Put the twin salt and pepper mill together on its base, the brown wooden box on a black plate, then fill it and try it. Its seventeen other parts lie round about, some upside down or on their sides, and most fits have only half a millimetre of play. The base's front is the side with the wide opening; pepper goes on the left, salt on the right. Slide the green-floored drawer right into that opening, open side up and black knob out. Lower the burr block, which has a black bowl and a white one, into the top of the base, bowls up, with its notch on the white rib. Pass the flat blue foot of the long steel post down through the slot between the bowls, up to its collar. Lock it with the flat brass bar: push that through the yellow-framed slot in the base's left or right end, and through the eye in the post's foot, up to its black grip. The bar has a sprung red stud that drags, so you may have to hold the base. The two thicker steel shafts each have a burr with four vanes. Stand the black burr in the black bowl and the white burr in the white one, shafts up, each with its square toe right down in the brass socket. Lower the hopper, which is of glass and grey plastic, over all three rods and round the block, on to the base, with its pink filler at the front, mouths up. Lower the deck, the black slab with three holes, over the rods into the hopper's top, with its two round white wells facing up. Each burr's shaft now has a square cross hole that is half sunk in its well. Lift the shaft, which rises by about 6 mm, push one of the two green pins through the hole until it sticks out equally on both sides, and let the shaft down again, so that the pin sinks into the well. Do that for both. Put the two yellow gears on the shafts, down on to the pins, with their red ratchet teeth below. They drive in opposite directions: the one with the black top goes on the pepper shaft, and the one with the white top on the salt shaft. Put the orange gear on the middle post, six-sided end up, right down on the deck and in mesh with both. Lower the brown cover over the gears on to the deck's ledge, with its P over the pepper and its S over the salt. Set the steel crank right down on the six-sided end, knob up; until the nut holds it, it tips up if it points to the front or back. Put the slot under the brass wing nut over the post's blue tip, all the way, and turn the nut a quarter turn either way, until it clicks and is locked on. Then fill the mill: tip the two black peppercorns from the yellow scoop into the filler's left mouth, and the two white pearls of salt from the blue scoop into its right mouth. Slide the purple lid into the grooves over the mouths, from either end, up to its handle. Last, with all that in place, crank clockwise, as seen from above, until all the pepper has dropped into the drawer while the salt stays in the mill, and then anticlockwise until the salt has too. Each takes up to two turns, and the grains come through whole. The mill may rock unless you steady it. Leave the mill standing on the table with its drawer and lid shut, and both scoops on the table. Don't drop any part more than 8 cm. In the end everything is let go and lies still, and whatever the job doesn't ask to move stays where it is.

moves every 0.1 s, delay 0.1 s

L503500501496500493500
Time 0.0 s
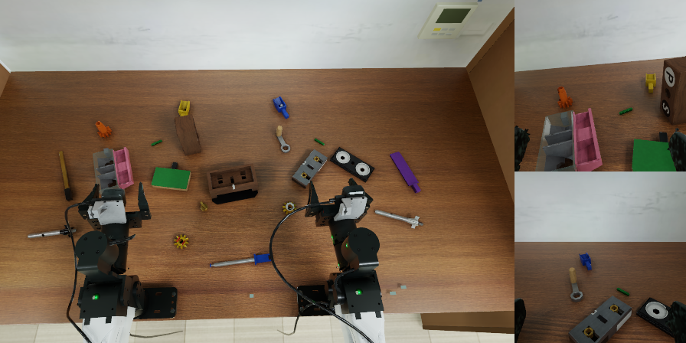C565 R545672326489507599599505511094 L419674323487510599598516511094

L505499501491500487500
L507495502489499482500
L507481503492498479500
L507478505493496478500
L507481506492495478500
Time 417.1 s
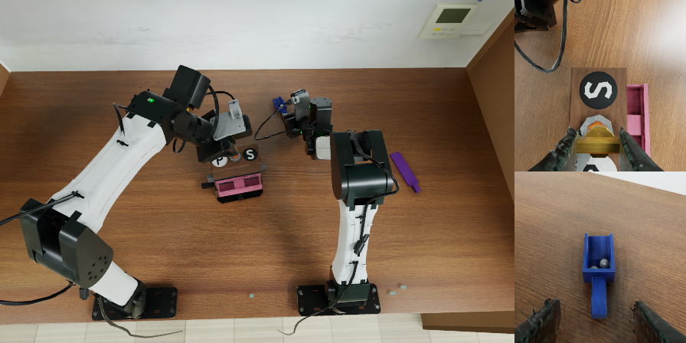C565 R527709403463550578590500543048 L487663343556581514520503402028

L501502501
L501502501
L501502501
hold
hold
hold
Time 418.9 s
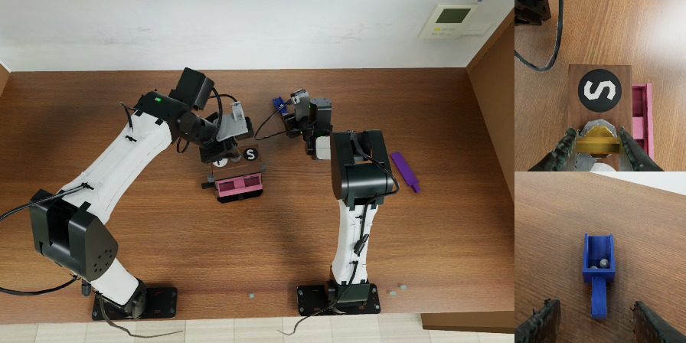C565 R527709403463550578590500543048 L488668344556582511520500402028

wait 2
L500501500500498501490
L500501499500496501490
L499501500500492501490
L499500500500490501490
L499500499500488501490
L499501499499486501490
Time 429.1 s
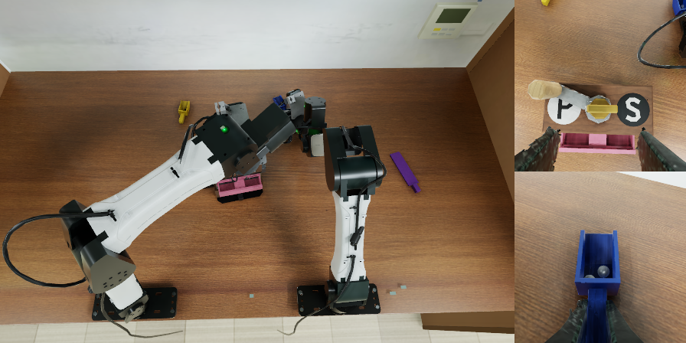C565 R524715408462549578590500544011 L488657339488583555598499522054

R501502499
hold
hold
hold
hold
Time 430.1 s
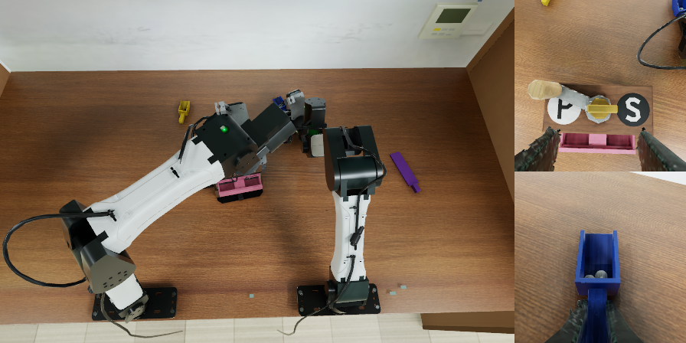C565 R524716408462550578590500544011 L488657339488583555598499522054

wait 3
R503481498 L500487517500501498496
R506462496 L501475535500502496500
R511451489 L499484545501504495492
R515443485503500500490 L494502545501505497494
R520440484505499501490 L495515541500507498500
R520442480505499501490 L493524537499508500500
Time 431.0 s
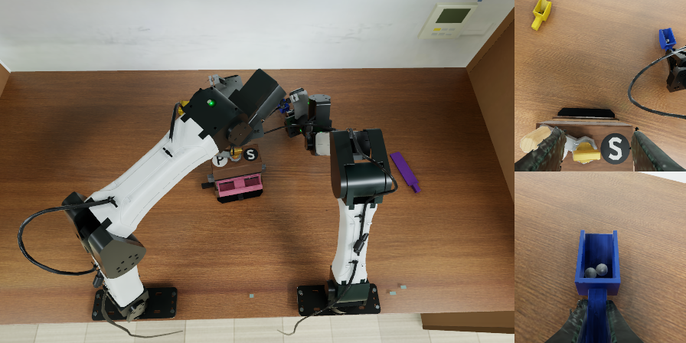C565 R527709403463555575590501544011 L488650353495580559597491521045

R518446476504498501490 L488532535499508501500
R516449473504497500490 L486537533498508502500
R509458483505497500490 L489529520497507502500
R507460481505497500490 L487527519498507502494
R506464473503497500490 L486530523501507501494
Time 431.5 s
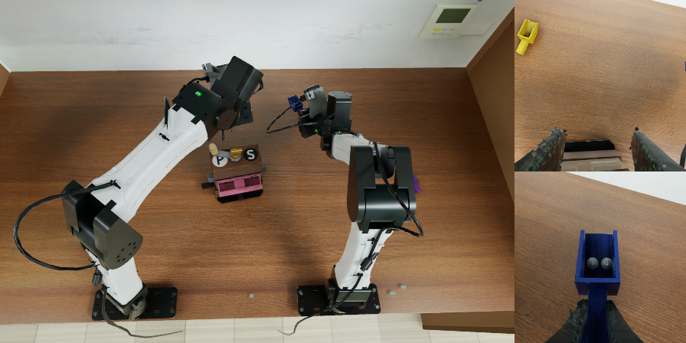C565 R534696394463555575590501544011 L484658367500578562598488515044

R509460466502497500490 L479533528502506501500
R509455466504497500490 L474532526502507502500
R506457464505497500490 L473528524503507502500
R504462462504497500490 L472528522503508502500
R502472474503497501490 L481519512501507502500
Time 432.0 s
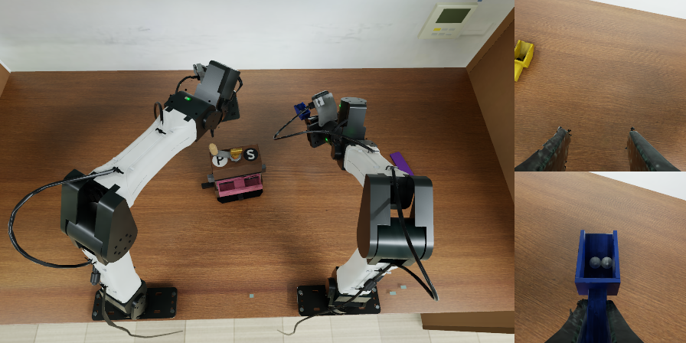C565 R538687379463558573589501545011 L476669379503573568599486510040

R500473474504497500490 L480517511502507502500
R499476467502497500490 L478517514505507501500
R499474459502497500490 L470522516505507502500
R500473474504498500490 L476516509503506503500
R499476474504498500490 L478514507504506503500
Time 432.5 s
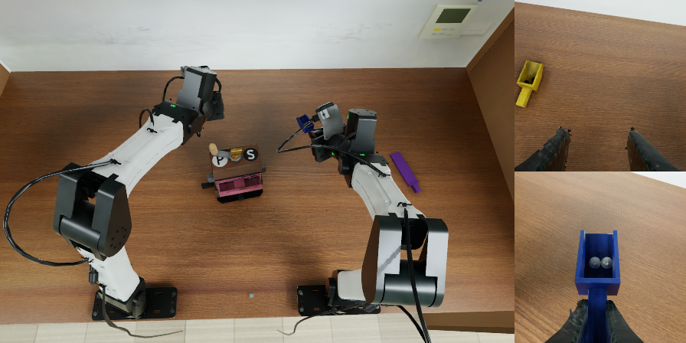C565 R538681366462560571588501547011 L466676386505569572599488505040

R498480467502497500490 L477515508505506503500
R498479458501497500490 L470520508506506503500
R498477473504498500490 L475515505504505503500
R497479473504498500490 L477517502503506503500
R496484466 L479518503504506503500
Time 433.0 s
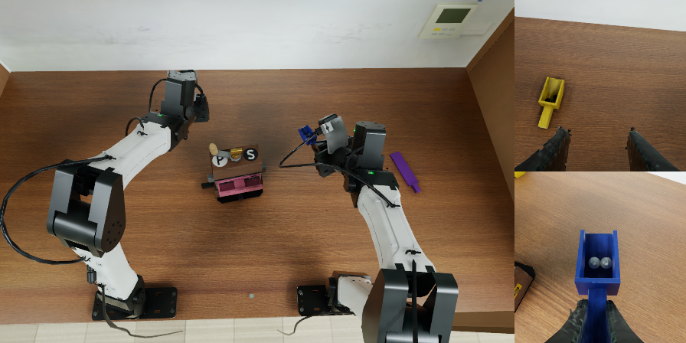C565 R538676353462561569588500548011 L457681391506563578600491501040

R495483458501497500490 L475524503504506504500
R496482473503498500490 L480521500502505504500
R493487474503497500490 L483526498501505504500
R489494467 L484529499501505503500
R485495459501497500490 L480535499501504504500
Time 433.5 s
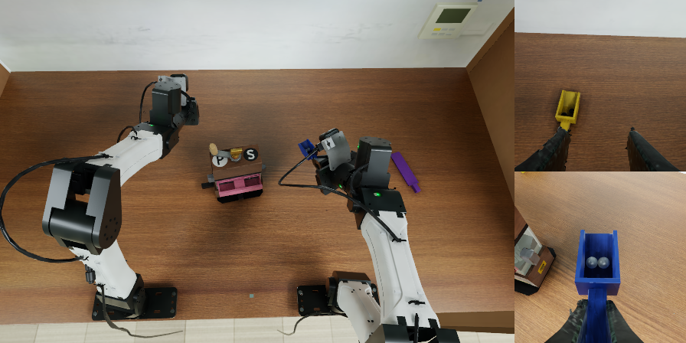C565 R537673340461563567587500550011 L450685393507555583600494496040

R481497462 L478539497501504504500
R479504466501499500490 L480540496501504504500
R485508474 L484534495499504503500
R485512479498504500490 L486535495499504503500
R482518480497504500490 L487533496501504503500
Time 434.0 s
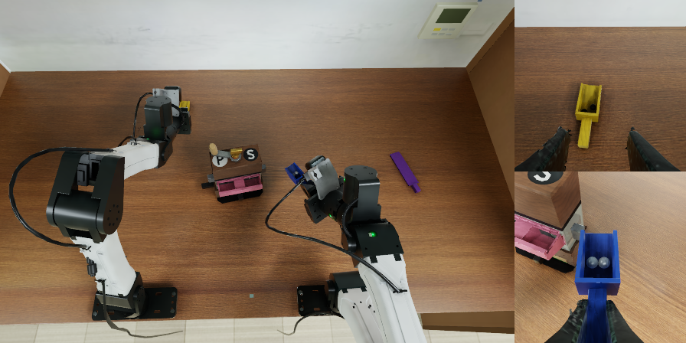C565 R528674325457562565583498556011 L443695394506551586600498495040

R479519483497505500490 L489535497500503503500
R480516490497507500490 L491536498497503503500
R480508499497509499490 L494528500498503502500
R482503505496510499490 L495520502499503501500
R485500508496510499490 L496514503
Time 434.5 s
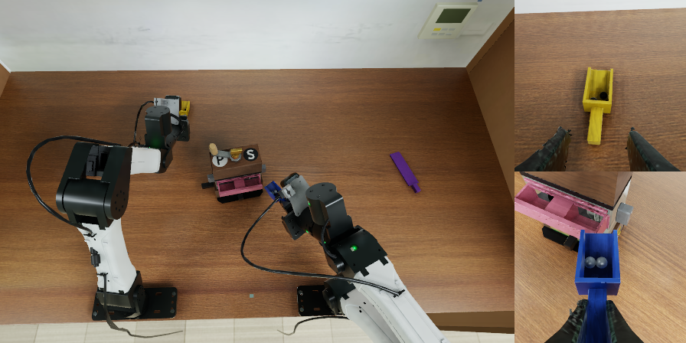C565 R516683317457568559580499560011 L440705395505551586600501493040

R492490510500509501490 L497509503
R490481512503508502490 L497504504
R488479512504506503490 L497501505
R486481511503505503490 L497500506
R489482511503505503490 L497500506
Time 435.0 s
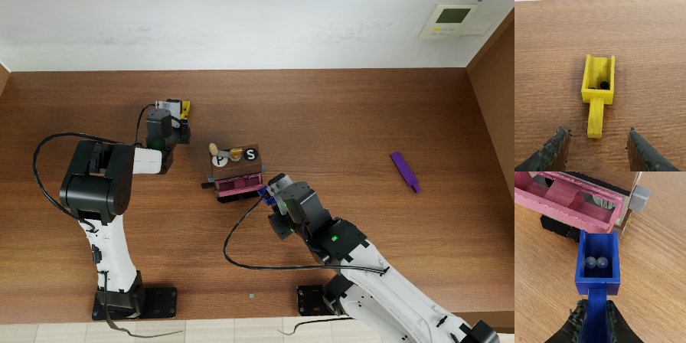C565 R511687317463575555583499556011 L440709395506552585600501493040

R489480510503504504490 L497499506
R488480510503504504490 L497498506
R487480510503503504490 L497499506
R486479510503503504490 L497499506
R488479509504502505490 L497499506
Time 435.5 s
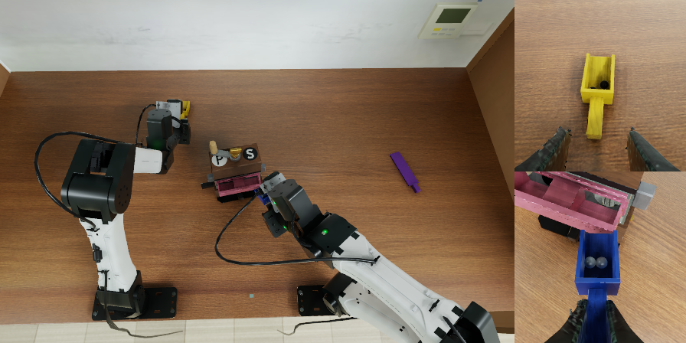C565 R509688318467577554584498554011 L440710395506552585600501493040

R489479507504501505490 L497498506
R490479506504500506490 L497497506
R490479506505500506490 L497497505
R490479506505500506490 L497498505
R490479506504500506490 L497499503
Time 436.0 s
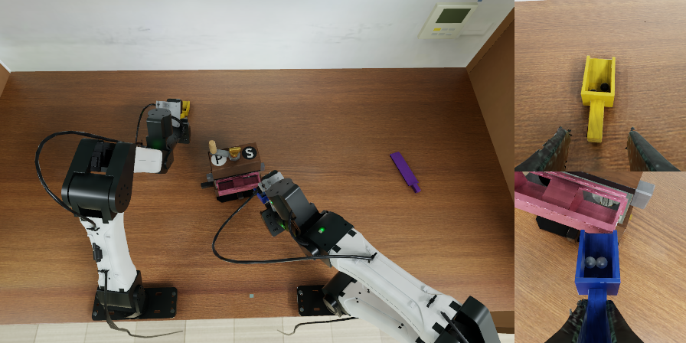C565 R509688319469578555585497553011 L440709396506552585600501492040

R491481506504500506490 L499500502
R492483505504499505490
R493486504503499504490
R494488503503499504490
R503504497
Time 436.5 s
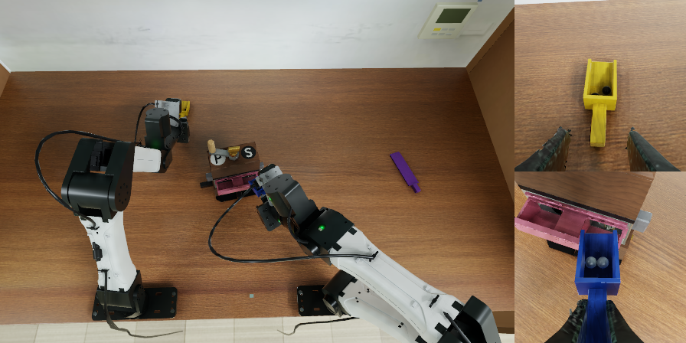C565 R505682321464573558585500553011 L439709396507551586600501491040

R506512495497501497490
R506513496497501497490
R506512496497501497490
R506512496497501497490
R505510497498501497490
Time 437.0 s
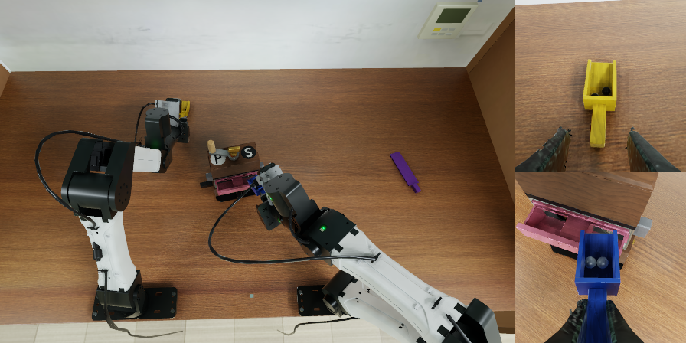C565 R505681321463573558585500553011 L439709396507551586600501491040

R503507498
R502504499
R502502500
hold
hold
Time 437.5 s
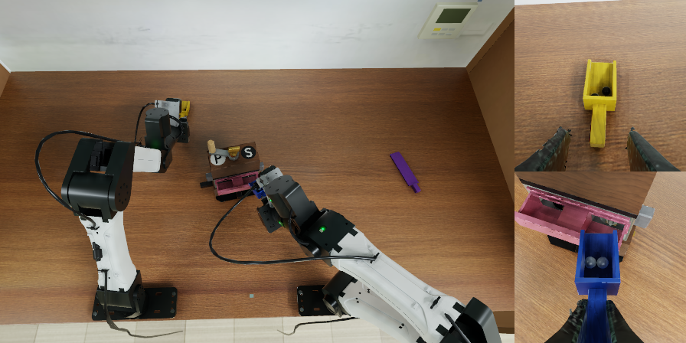C565 R506683320464574557585500553011 L439709396507551586600501491040

hold
R500500505494500496490
R499500510488499493490
R493491515487498493490
R488483518488497496490
R488485514488497496490
R490489510487497495490
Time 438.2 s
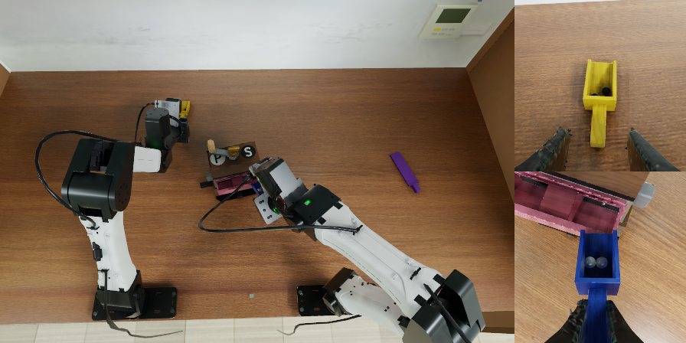C565 R507685322476588542585498552011 L439709396507551586600501491040

R491490508489497496490
R491491508490497497490
R492491507490497497490
R492491507490497497490
R492492507490498497490
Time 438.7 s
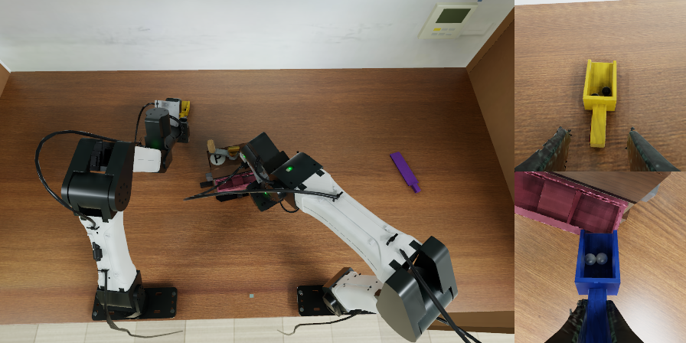C565 R506682324487596526585497553011 L439709396507551586600501491040

R492492507490498498490
R493493506493498500490
R493495505497498502490
R494496504499498503490
R494496504499498503490
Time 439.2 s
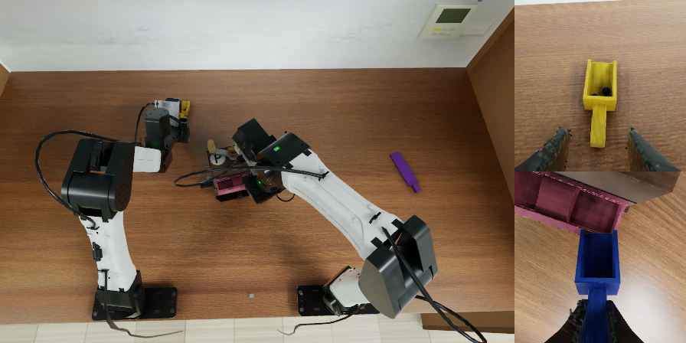C565 R505681325493598517585497553011 L439709396507551586600501491040

R494496504499498503490
R494496504499498503490
R496496503500498503490
R497496502
R498496502
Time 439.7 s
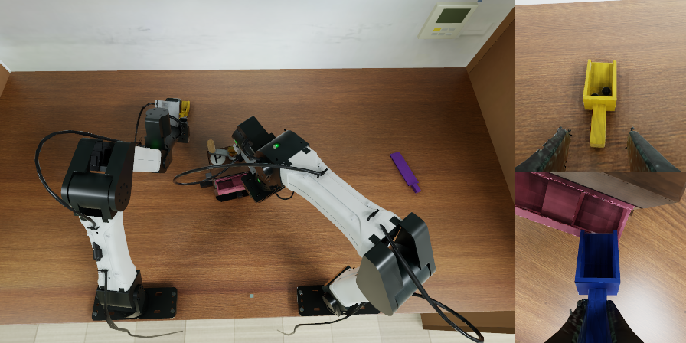C565 R504681325491598515584499554011 L439709396507551586600501491040

R499497502
R500498502
R500498501
R500498501
R500498501
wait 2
R509493496502500501490
R518487492504500502490
R531489489510500506490
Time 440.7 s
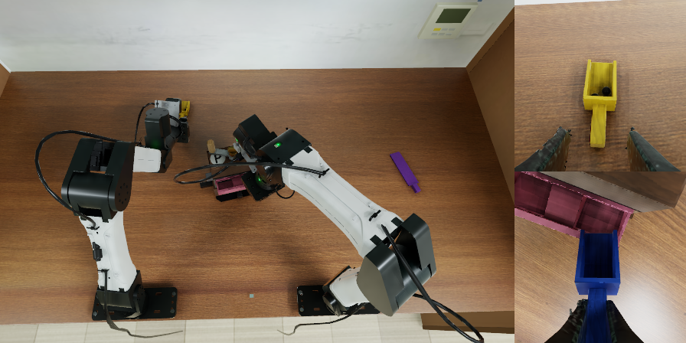C565 R504679326489598517584500554011 L439709396507551586600501491040

R541499485513499508490
R532508486509498505490
R531510488509497505490
R533513492510497506490
R527512491507497504490
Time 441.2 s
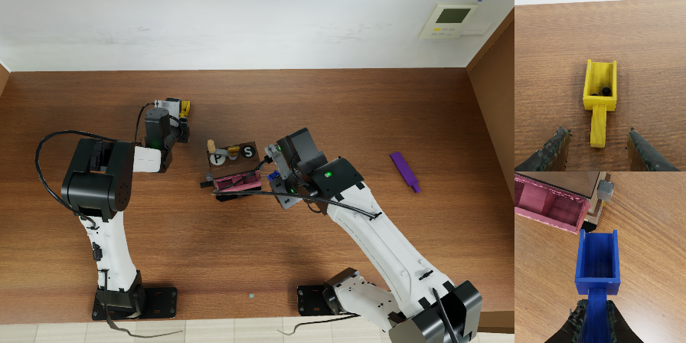C565 R518675325478590537586500551011 L439709396507551586600501491040

R519510504505495503490
R515512518503495503490
R520515526503497503490
R511517514500496502490
R506519515499495502490
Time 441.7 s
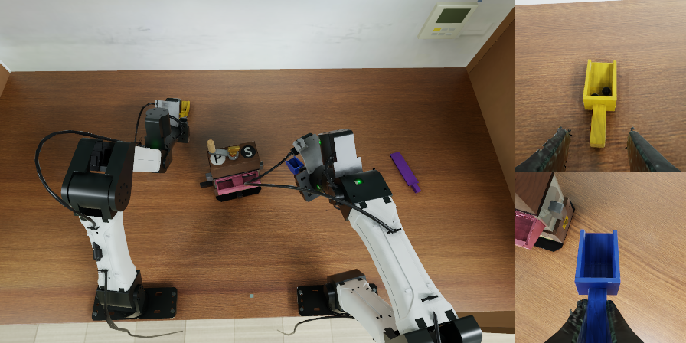C565 R529674333474583550587497549011 L439709396507551586600501491040

R505521522501496503490
R508523530502497504490
R504521517499497503490
R501524516498497503490
R500523523501498504490
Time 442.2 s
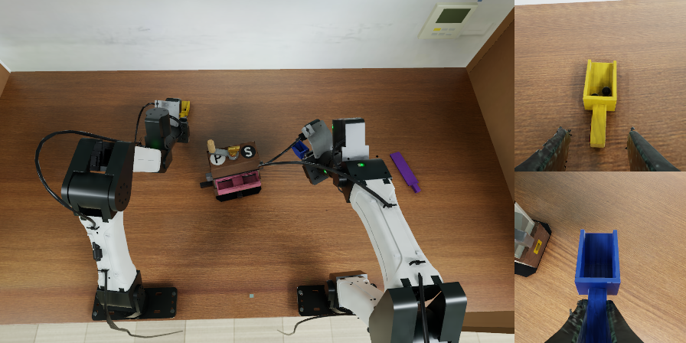C565 R533677346471578555587497550011 L439709396507551586600501491040

R502526530502499505490
R500524517499499504490
R498525516499499504490
R498524523501499504490
R499528530501500505490
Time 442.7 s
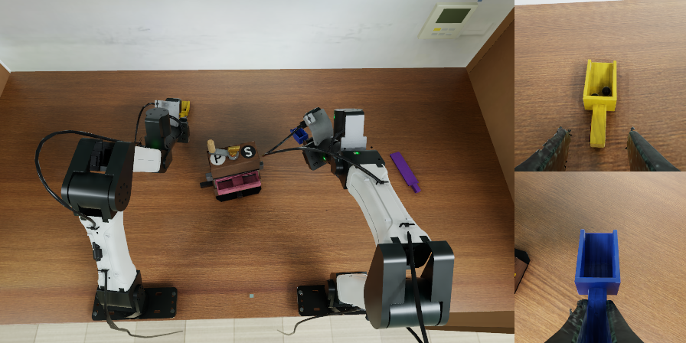C565 R533681359468572562587496549011 L439709396507551586600501491040

R499525518498500504490
R498519521500500505490
R497514530504501505490
R498518537504501506490
R498518522500501505490
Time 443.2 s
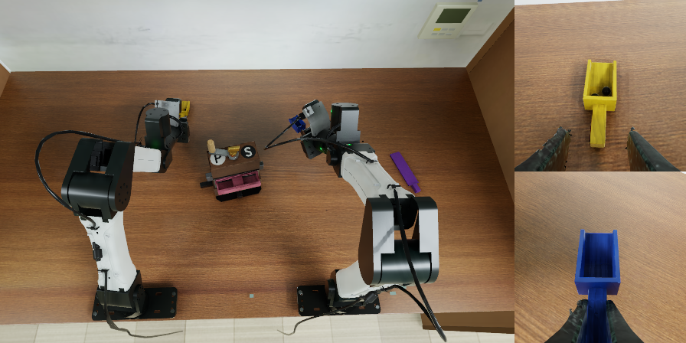C565 R534688372466567567587495549011 L439709396507551586600501491040

R495518522500501506490
R492516529503501506490
R490520536503501507490
R490520521500500506490
R488520521500500505490
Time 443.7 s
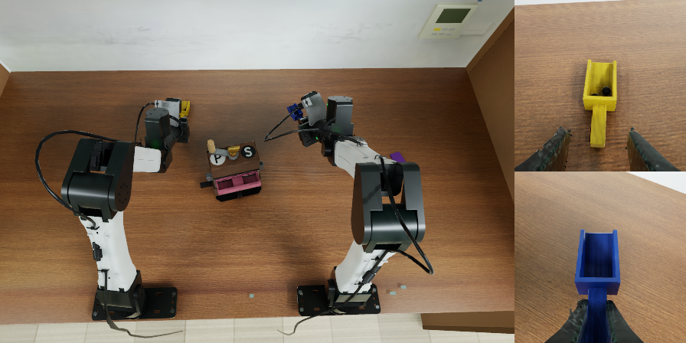C565 R533694385465561571588496547011 L439709396507551586600501491040

R487520527502500505490
R486523533503501506490
R482530530501501506490
R480530528501501506490
R482525522500501505490
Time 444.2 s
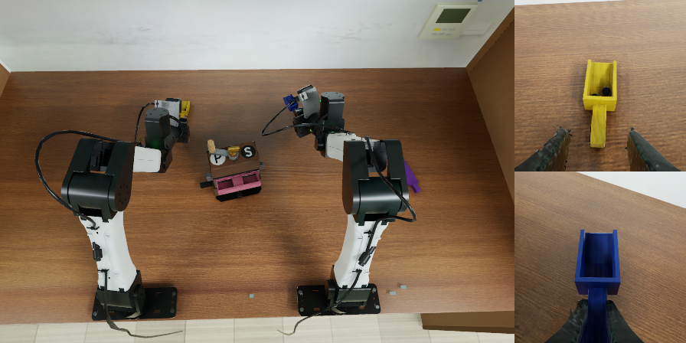C565 R531701399463553576589496546011 L439709396507551586600501491040

R484523518499501504490
R486521517500501503490
R487519514500501503490
R489522507498501502490
R491523503498502502490
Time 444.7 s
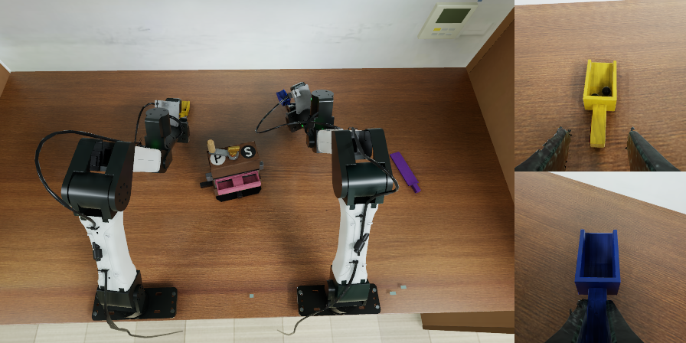C565 R526707407461549578589498546011 L439709396507551586600501491040

R493522502
R493522500497501501490
R494519500497501501490
R494516500
R494517499
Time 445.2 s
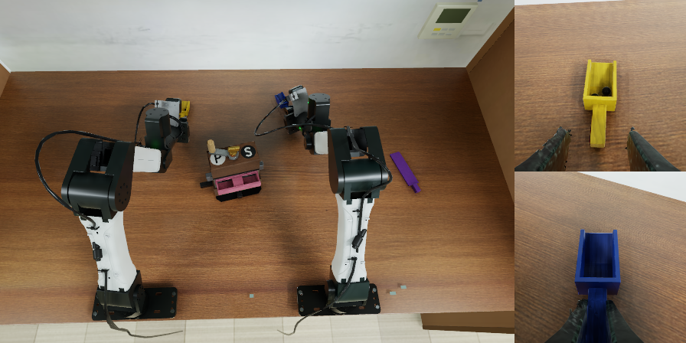C565 R526711408461549578589499546011 L439709396507551586600501491040

R494519498
R494518497
R494516497497501501490
R494512498
R494511498
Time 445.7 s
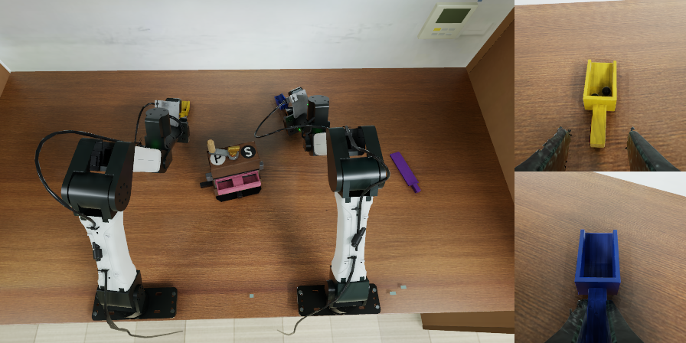C565 R526713408461549578589499546011 L439709396507551586600501491040

R494511498
R494511498
R495510498
R498506499
hold
hold
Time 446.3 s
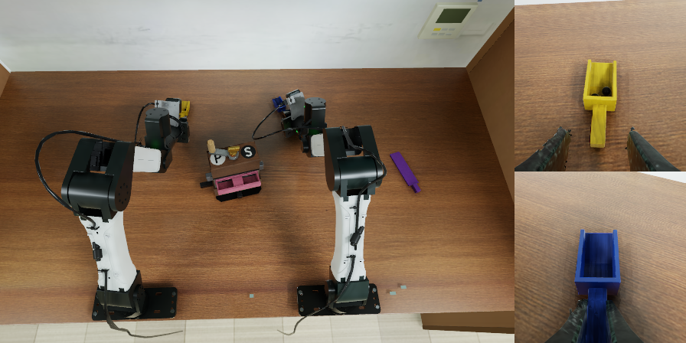C565 R524716408461550577589500545011 L439709396507551586600501491040

R500500500
R499499500
R499500500500499500528
R499499500500499500528
R499499500500499500519
hold
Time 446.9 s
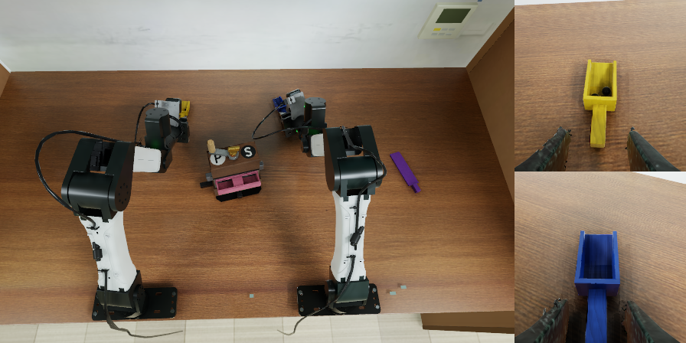C565 R524716408461550577589500545037 L439709396507551586600501491040

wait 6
R503496496 L500504504500502500500
R507490493500501500500 L500508507500505500500
R509483488 L500510509500505500500
R509477484 L502508507500504500500
R509472484 L505504506501503501500
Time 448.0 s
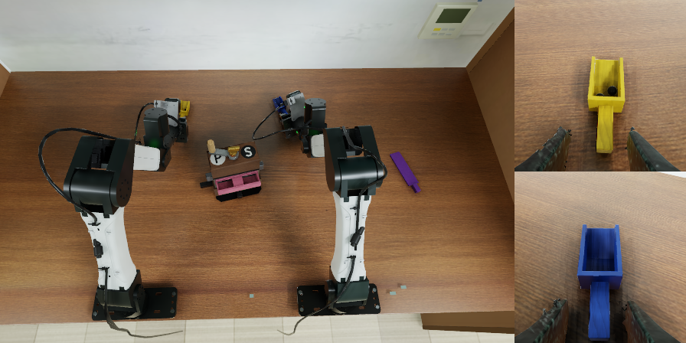C565 R524716406461552576590501545037 L438712398509551585599500490040

R510471487 L505502505501503501500
R510477487 L505502504
R509482488 L505502503
R507485489 L505501502
R506487491 L505502504
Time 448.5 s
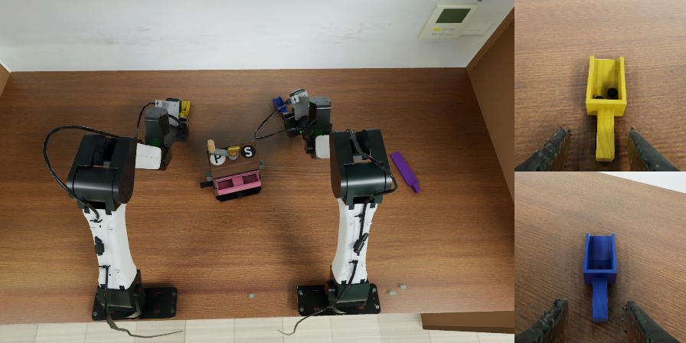C565 R526710403462551577590501544037 L438714400509551585599500489040

R505489493 L505504505
R505491493 L506506506
R505491493 L506506505
R504491496 L506503504
R502494498 L505500502
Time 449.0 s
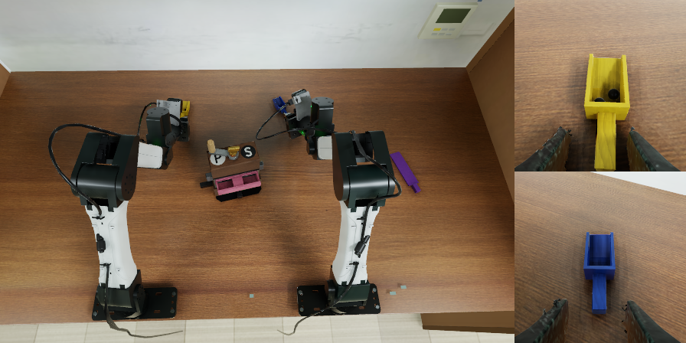C565 R527708402462551577590501544037 L439716401509552585599500489040

R500499498 L505499502
R500502498 L505499501
L505499501
L505499501
L504499501
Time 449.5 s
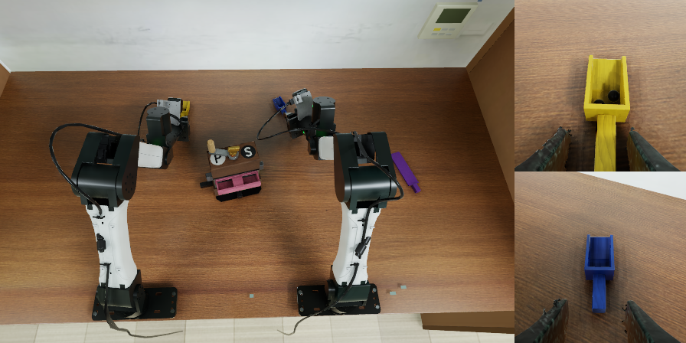C565 R527707401461550577589500545037 L439716402510551585599501489040

L503500500
hold
hold
hold
L501501500500500500460
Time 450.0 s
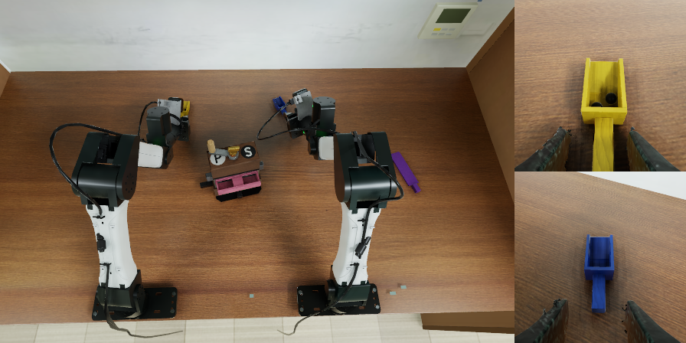C565 R527707401461550577589500545037 L439716402510551585599501487040

L501500500500500500460
L501500500500500500485
L501501500500500500489
L500501499500500500489
L500501499500500500489
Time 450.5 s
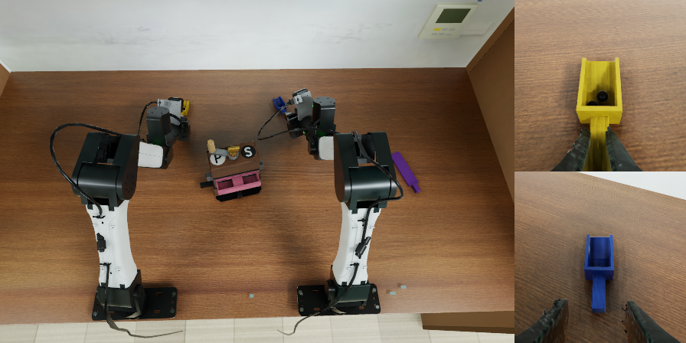C565 R527707401461550577589500545037 L439716402510551586599501487011

L501501499
L501501499
L500501499
hold
hold
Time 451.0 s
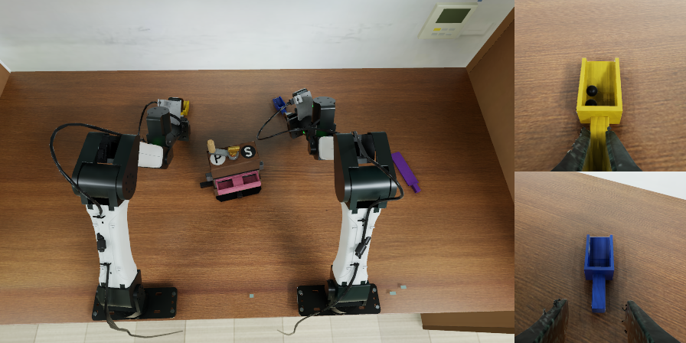C565 R527707401461550577590500545037 L439716402510551586599501487011

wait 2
R512499492498500499500 L501488497
R524499483496501498500 L501477495
R533497476495501498500 L501465494
R523493484 L501465495
R520494483498499498506 L497462485502500499490
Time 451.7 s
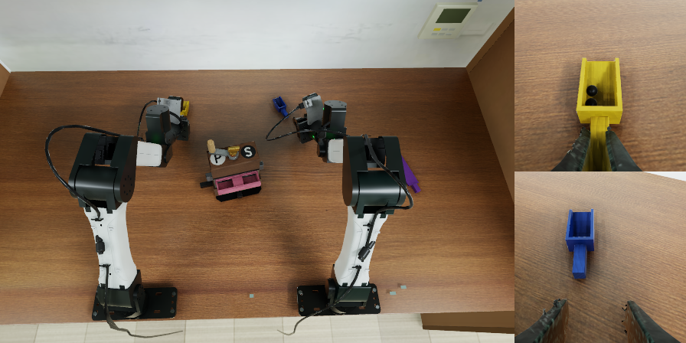C565 R536707396465555576591501541037 L439713401510552584599501487011

R521497479497498498506 L492467472
R529498474496499498500 L489469464499500500490
R521496483498499498500 L490472475
R520496482498498498500 L491473473
R521497479496497498500 L490476466499499500490
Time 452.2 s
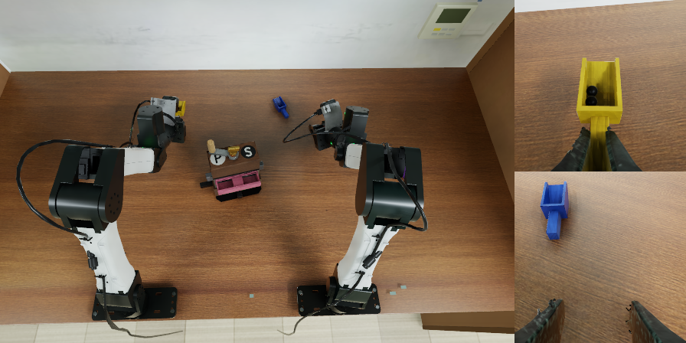C565 R548706388468559574592501539043 L439703392512552584599501486011

R529498474495498498500 L489476459
R520495483498498498500 L490476472
R518495483499498498506 L493478471501498500490
R520498479497497498506 L495482464498498501490
R529499475495498497500 L496481457
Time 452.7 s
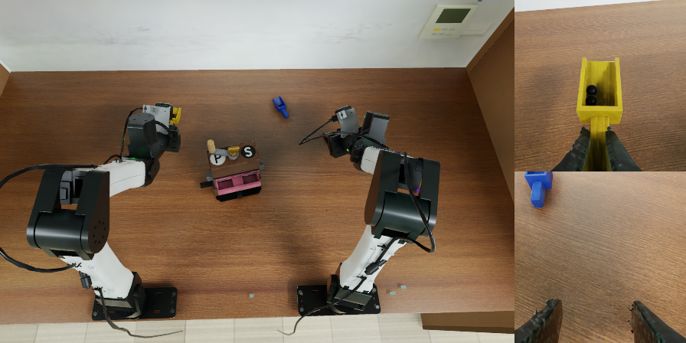C565 R559706380470565570593502538047 L438697379511555583599501486011

R521497483498498497500 L496480471
R519495484499497497500 L500482470501498500490
R521496480497497498500 L501488462498498500490
R529497476496498498500 L502486455497498500490
R520495486499498498500 L500485470
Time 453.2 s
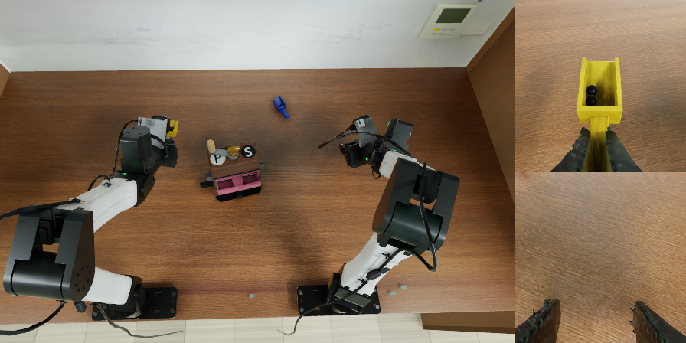C565 R571706370473572564593503535048 L439691365512557581599501485011

R520493489500497497506 L500486470501497500490
R522492486499497497506 L501491463498496500490
R531490483499498496500 L502490455497496500490
R524487494502497496500 L500488470500496499490
R523485496503497496500 L499489471501495499490
